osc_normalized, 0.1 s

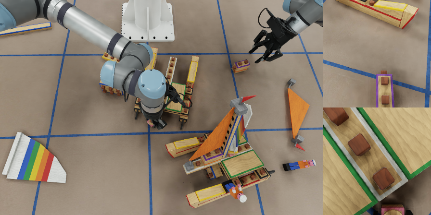R 556 5 15, 0 0 -100, 78 63 0, 43. L 290 469 84, 13 -48 -87, -96 -27 0, 54. Camera 851 -9 816, -41 6 -91, 5 100 5

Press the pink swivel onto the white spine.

[0.000, 0.000, 0.000, 0.000, 0.000, 0.000, 0.02, 0.000, 0.000, 0.000, 0.000, 0.000, 0.000, -0.23]
